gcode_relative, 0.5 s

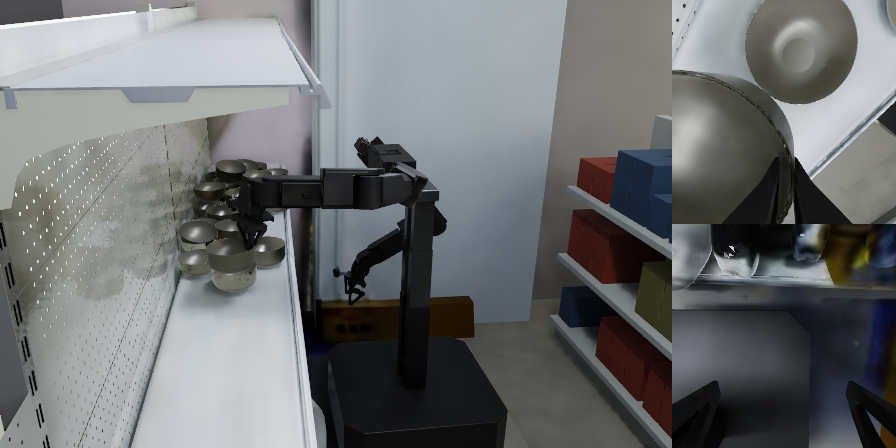R 214 -232 -362, 35 0 -94, 0 -100 1, 99. L 598 450 159, 15 -9 -98, -80 -60 -7, 10. Base. Camera 569 2038 795, -12 -93 -34, -99 13 0

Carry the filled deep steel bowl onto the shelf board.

T2 G91 G1 X2.8 Y25.8 Z-0.4 A0.0 B-0.2 C1.6 S0.0
